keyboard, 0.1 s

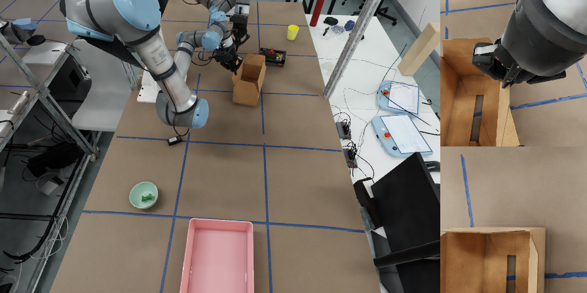R 82 853 1090, 30 95 -9, -92 31 25, 4. L 93 782 1203, -10 90 -41, -97 0 24, 0. Camera 1010, 0 82 57, 100 0 0

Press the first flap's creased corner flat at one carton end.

R> x4 L> d17 f6 s17
